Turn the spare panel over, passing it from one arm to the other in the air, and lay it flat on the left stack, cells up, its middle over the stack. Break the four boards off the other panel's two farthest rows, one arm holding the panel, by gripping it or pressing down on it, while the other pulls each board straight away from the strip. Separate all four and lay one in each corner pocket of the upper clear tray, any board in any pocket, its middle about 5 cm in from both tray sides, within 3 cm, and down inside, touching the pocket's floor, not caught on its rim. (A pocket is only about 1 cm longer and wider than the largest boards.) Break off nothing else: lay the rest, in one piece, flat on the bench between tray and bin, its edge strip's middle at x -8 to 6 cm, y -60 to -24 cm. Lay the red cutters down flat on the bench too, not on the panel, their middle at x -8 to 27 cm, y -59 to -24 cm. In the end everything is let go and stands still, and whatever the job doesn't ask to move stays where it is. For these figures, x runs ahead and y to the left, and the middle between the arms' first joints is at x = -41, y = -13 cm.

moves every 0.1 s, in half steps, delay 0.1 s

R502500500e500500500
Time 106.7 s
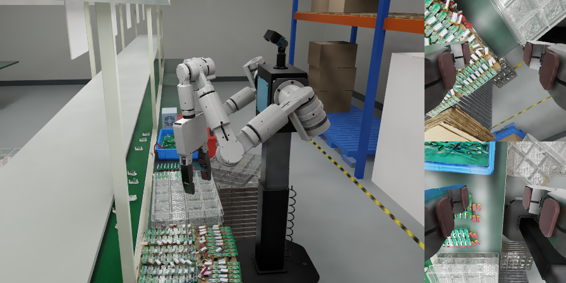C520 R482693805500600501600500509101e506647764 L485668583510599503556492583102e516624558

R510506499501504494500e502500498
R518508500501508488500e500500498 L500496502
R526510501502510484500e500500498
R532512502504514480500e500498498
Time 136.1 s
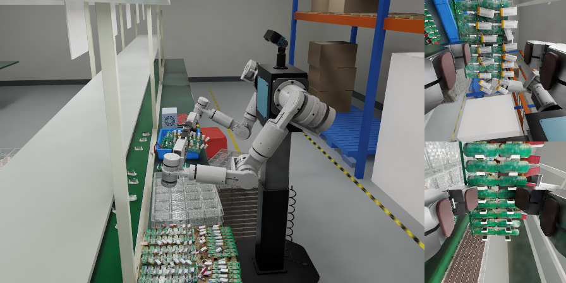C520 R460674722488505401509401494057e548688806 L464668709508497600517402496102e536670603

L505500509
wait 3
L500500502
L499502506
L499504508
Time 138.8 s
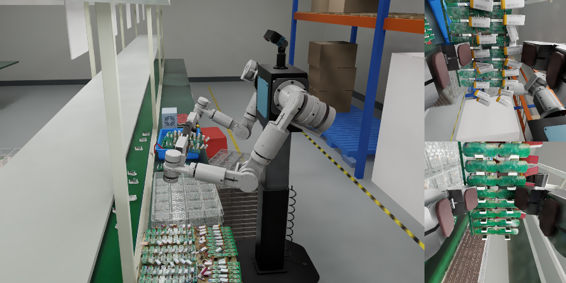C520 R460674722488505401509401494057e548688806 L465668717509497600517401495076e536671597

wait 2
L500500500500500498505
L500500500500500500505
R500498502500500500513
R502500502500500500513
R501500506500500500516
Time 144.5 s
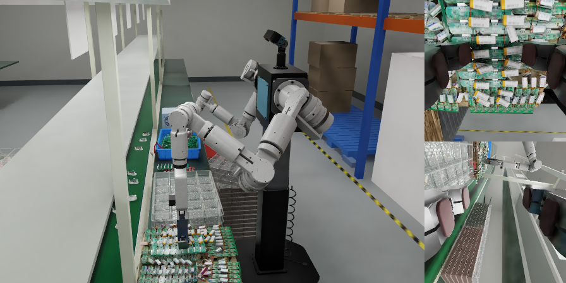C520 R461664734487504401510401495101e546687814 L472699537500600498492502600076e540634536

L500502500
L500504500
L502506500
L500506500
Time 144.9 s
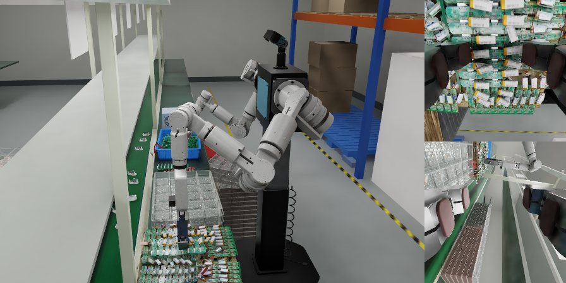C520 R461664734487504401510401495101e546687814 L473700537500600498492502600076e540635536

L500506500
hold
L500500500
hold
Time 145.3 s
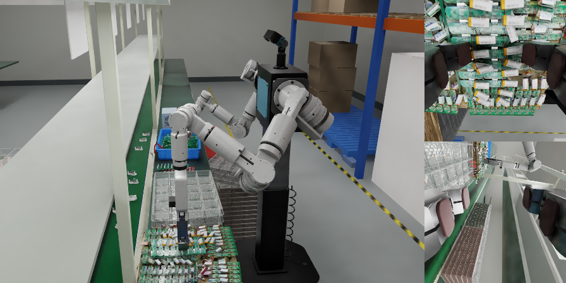C520 R461664734487504401510401495101e546687814 L472701537500600498492502600076e540635536

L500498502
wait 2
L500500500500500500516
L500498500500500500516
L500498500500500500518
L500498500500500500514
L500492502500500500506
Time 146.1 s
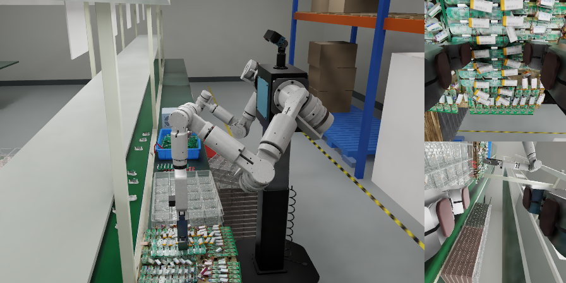C520 R461664734487504401510401495101e546687814 L472700537500600498492502600095e540635536

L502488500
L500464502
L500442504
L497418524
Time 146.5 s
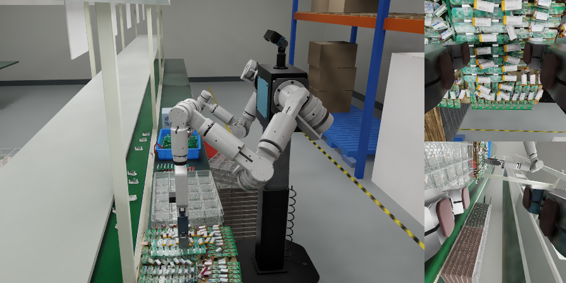C520 R461664734487504401510401495101e546687814 L473695537500600497492503600101e538632537

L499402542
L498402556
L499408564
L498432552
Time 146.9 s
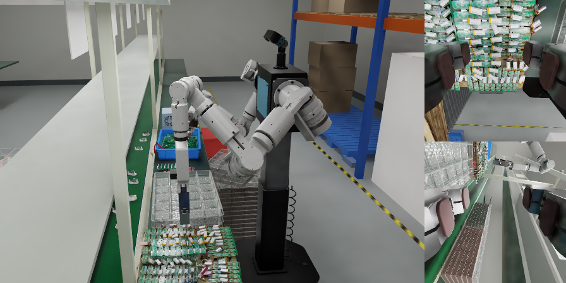C520 R461664734487504401510401495101e546687814 L474675546501600498491502600101e530624540

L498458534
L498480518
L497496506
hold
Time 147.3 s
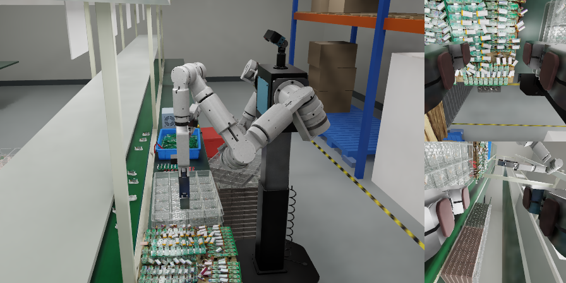C520 R461664734487504401510401495101e546687814 L474667552500600498491502600101e524619544

hold
R501512494504498500500e492498501
R504544478517492496500e475492503
R509586469533484494500e453484507
R507622473549480493500e433474509
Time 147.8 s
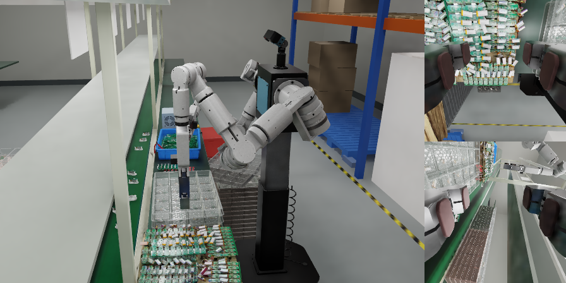C520 R462672731492513401508401486101e542686815 L474667553500600498491502600101e524619544

R503648494563480491500e421466507
R492656533571484492500e413456508
R473650578579488495500e413450508
R455630618583494499500e411442506
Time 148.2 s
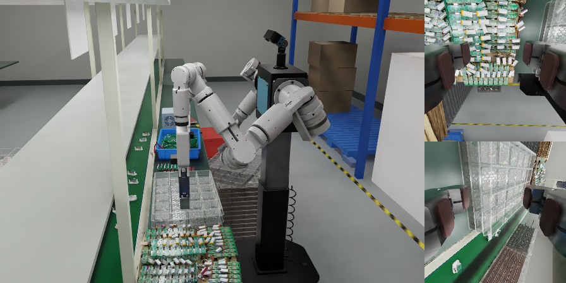C520 R462705734507559420506419441101e526678816 L474667553500600498491502600101e524619544

R439594648580500503500e421442505
R430556659576506506500e431442504
R433522650564510507500e443448504
R449500619547508507500e459460504
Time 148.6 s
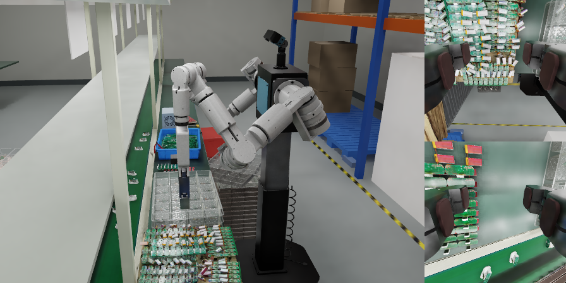C520 R449723766504594466505466406101e511666818 L474667553500600498491502600101e524619544

R468492573528506505500e478476502
R487496527510502503500e492492501
R498500504
hold
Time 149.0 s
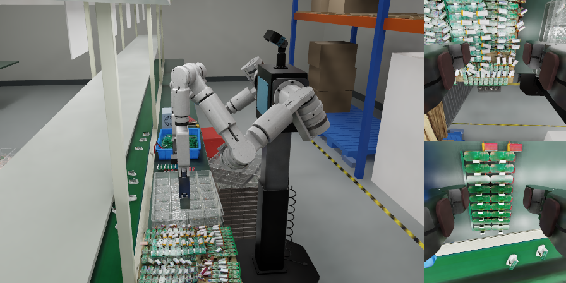C520 R443723779500599483502483401101e506662818 L474667553500600498491502600101e524619544

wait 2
R500508502500500500493
R500516504500500500493
R502518504
R502516504
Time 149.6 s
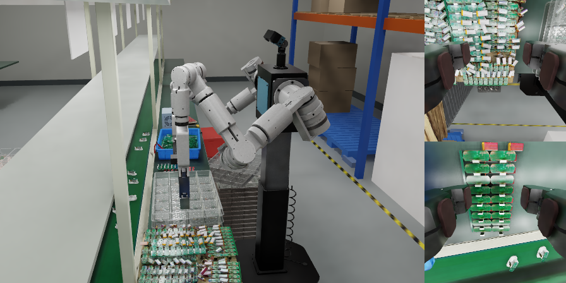C520 R443725779500599483502483401094e507662818 L474667553500600498491502600101e524619544

R502512504
R502512502500498498494
R500512502500498500495
R500510502
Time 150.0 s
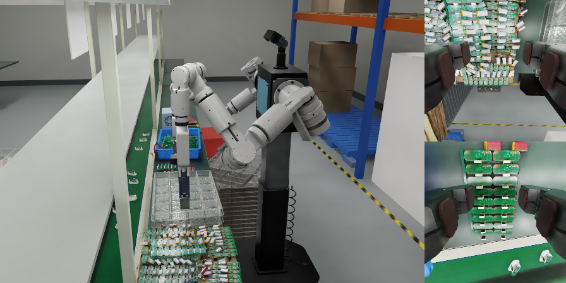C520 R444728780501599483502483401088e508663819 L474667553500600498491502600101e524619544

R502510502
R500508502
R500508502
R502508500
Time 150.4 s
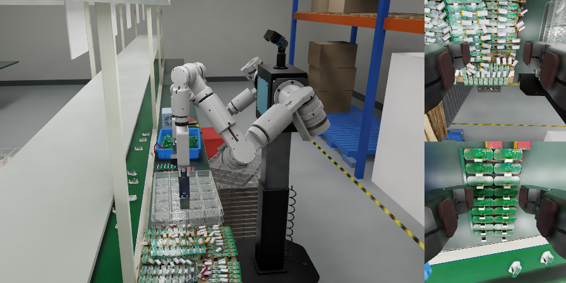C520 R443729780500599483502483401088e509664820 L474667553500600498491502600101e524619544

R502506500
R500504502
R500504500
R500506500
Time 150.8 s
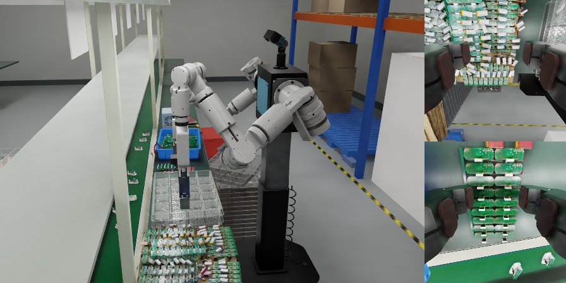C520 R444730780500599483502483401088e509665820 L474667553500600498491502600101e524619544

R500506500
R500504500
R500504500
R502506500
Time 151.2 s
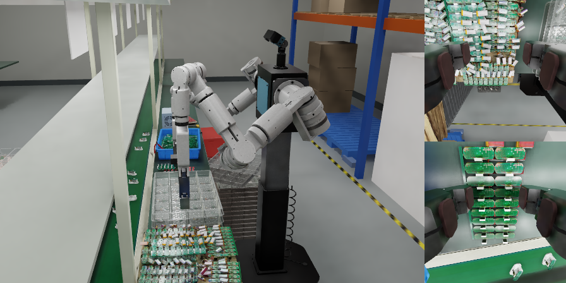C520 R443731780500599483502483401088e510665820 L474667553500600498491502600101e524619544

R502506500
R500506500
R500504500
R500504498
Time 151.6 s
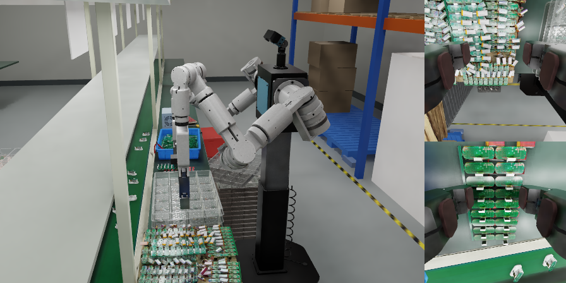C520 R444733780500599483502483401088e510665820 L474667553500600498491502600101e524619544

R500504500
hold
hold
hold
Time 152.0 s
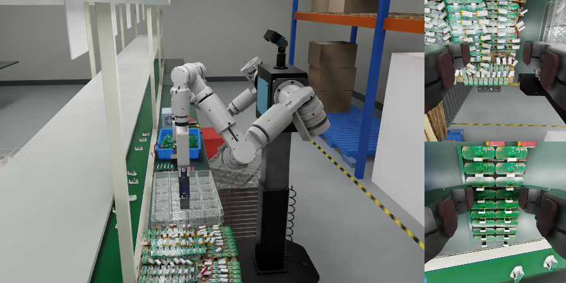C520 R444733780501599483502483401088e510665820 L474667553500600498491502600101e524619544

hold
R500502500500500500496
R500506500
R500506500
R500506500
R500506500
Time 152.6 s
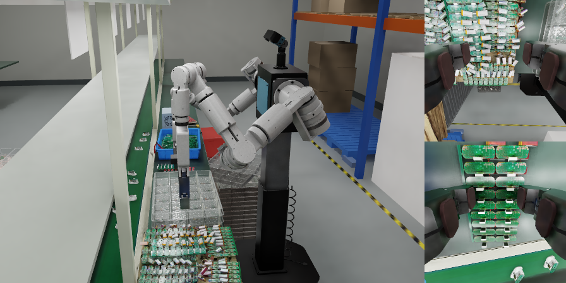C520 R444734780500599483502483401082e510666820 L474667553500600498491502600101e524619544

hold
R500502500500498498486
R500502500500498498486
R500502500500500500496
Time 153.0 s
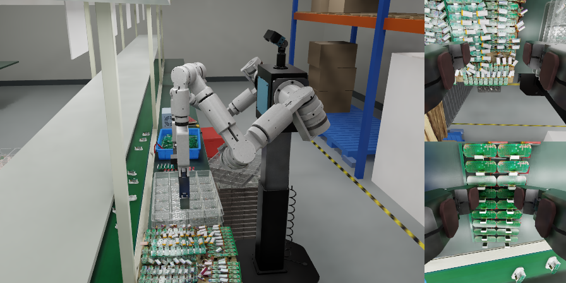C520 R443735781501599484503484401065e510665820 L474667553500600498491502600101e524619544

R500502500500500500493
hold
R500502500
R500504500500500500496
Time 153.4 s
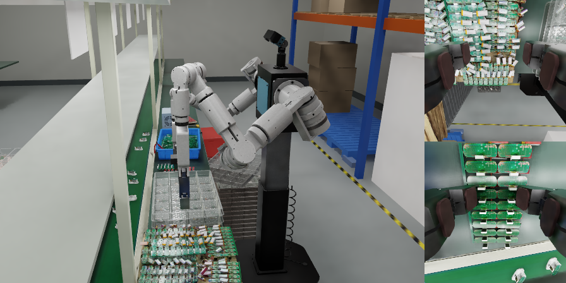C520 R443735781501599484503484401061e510665820 L474667553500600498491502600101e524619544

hold
R500502500500500500506
R500500500500500500505
hold
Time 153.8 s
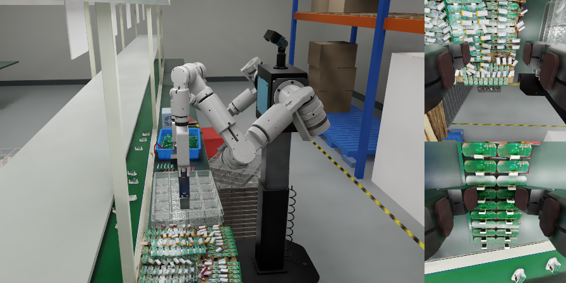C520 R443735781501599483503483401056e510665820 L474667553500600498491502600101e524619544

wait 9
R500492500
R500486500
R500474500
R498464500
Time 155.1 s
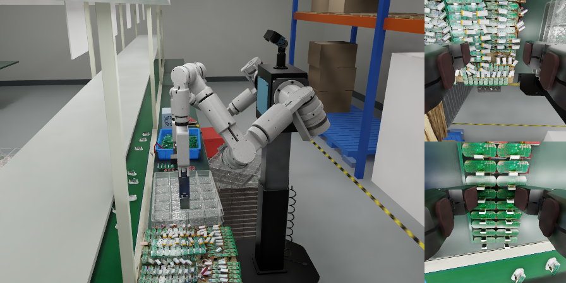C520 R444733781502599484503484401057e510665820 L474667553500600498491502600101e524619544

R496478498
R498494500
hold
hold
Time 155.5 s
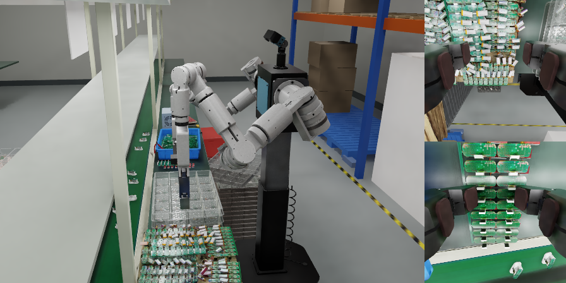C520 R443729781501599484503484401057e508663820 L474667553500600498491502600101e524619544

hold
R498498498500496502500e498498502
R497494494502484504500e495494508
R495488489503468508500e490486515
R496482483503452510500e487482523
R502484482505442511500e485476529
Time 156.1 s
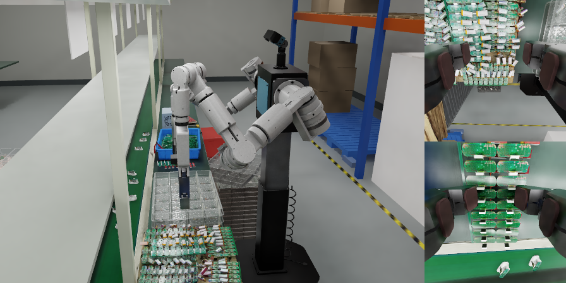C520 R443728779500599485521485403057e507662822 L474667553500600498491502600101e524619544

R512488483507434511500e486472535
R526494485507426509500e486470539
R540502486508424505500e486468539
R551510494508424501500e488466537
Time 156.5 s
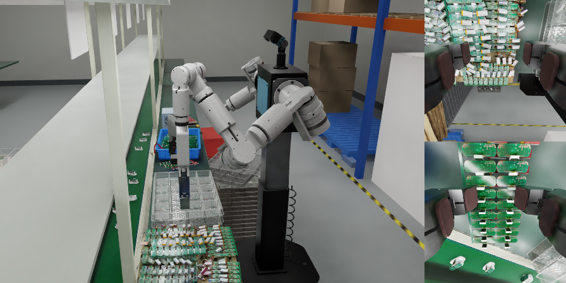C520 R448726774501599489568491428057e504656829 L474667553500600498491502600101e524619544

R562518501508424497500e488466537
R569524512507428493500e490468535
R572526518505434490500e495472532
R572526520505444490500e495476528
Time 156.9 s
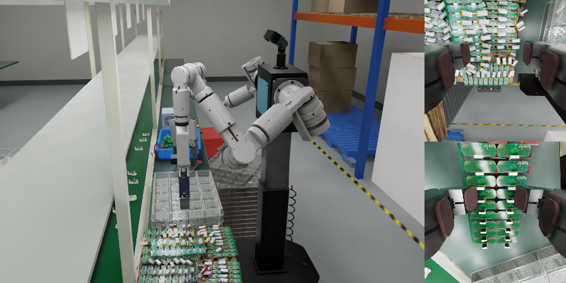C520 R461730774509600496596491475057e502649836 L474667553500600498491502600101e524619544

R564524521505456489500e496478522
R548516519503468490500e496484516
R529510513500482496500e501492512
R511504505500494498500e501498506
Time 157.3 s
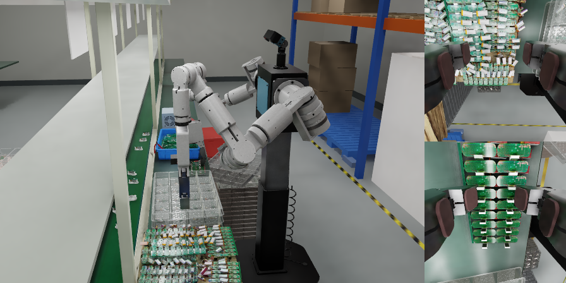C520 R473734777515599502599484504057e501645840 L474667553500600498491502600101e524619544

hold
hold
hold
hold
R502500500500498500514
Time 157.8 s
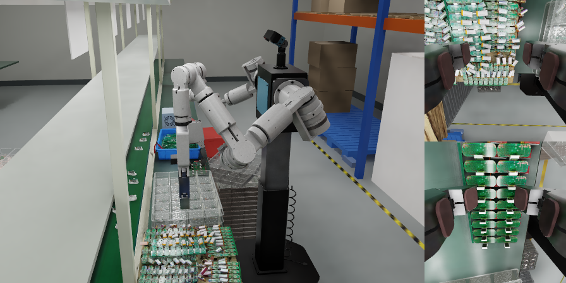C520 R474734778516599502599484506057e501645841 L474667553500600498491502600101e524619544

R502500500500498500514
hold
hold
hold
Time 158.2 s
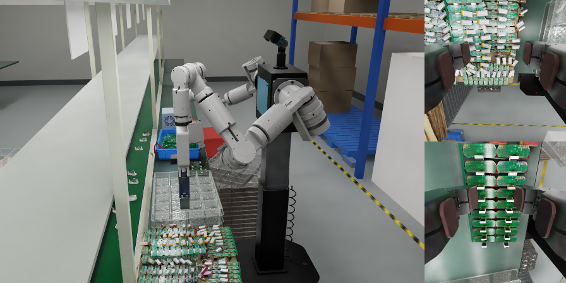C520 R474734778516599502598484506067e501645841 L474667553500600498491502600101e524619544

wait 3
R498500500500500500514
R500498500500500500514
R500492500500500500509
R498488500500500500505e504516486
R494474499500500500510e500514482
